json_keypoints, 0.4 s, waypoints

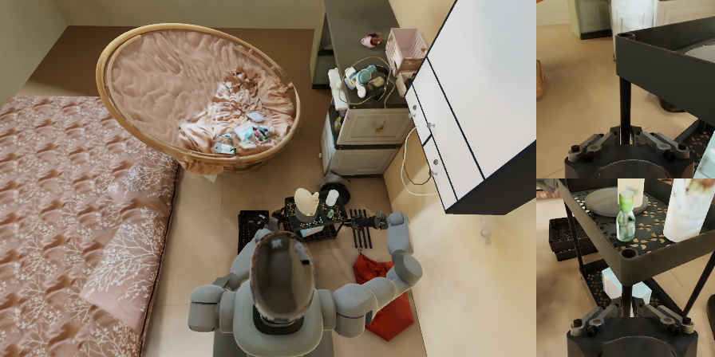R 505 -376 231, 20 78 -59, 97 -25 0, 13. L 611 -66 189, 80 -40 -45, -45 -90 0, 13. Camera -101 28 1654, 53 1 -85, 2 -100 0
{"right": {"points": [480.7, -469.4, 302.2, 488.9, -371.4, 231.4, 521.0, -379.8, 231.3]}, "left": {"points": [514.4, -18.8, 242.7, 603.2, -81.2, 188.9, 617.9, -51.7, 189.0]}}

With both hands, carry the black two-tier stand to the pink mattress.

{"right": {"points": [480.7, -468.7, 329.0, 495.2, -372.2, 258.4, 514.6, -377.2, 258.3]}, "left": {"points": [514.2, -19.5, 270.3, 606.0, -76.6, 217.1, 615.0, -58.7, 217.2]}}
